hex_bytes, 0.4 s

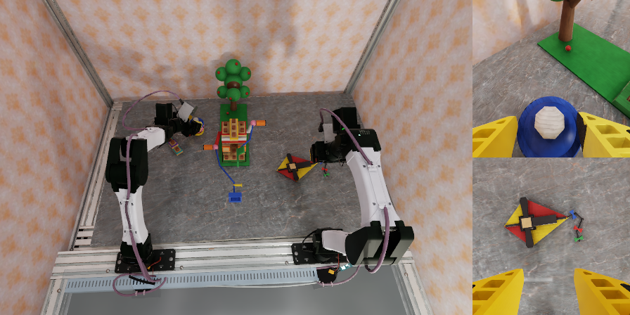R 295 738 458, -2 92 40, 100 0 4, 45. L -179 879 720, 54 53 65, 77 0 -64, 52. Camera 956, 0 85 52, 100 0 0

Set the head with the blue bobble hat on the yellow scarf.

8008008008008008008328027FF804800800800728
